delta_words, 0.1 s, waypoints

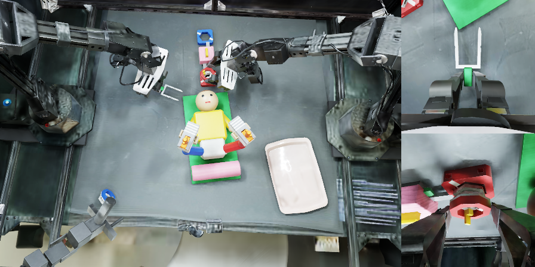R 39 868 451, -53 85 9, -16 1 -99, 43. L -121 856 398, 1 100 0, -38 0 -93, 13. Camera 909, 1 96 28, 100 -1 0

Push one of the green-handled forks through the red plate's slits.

R right 9 down 13 near 3 tipnear 1 tipright 2 close 43 L right 22 down 9 away 19 ccw 14 close 13
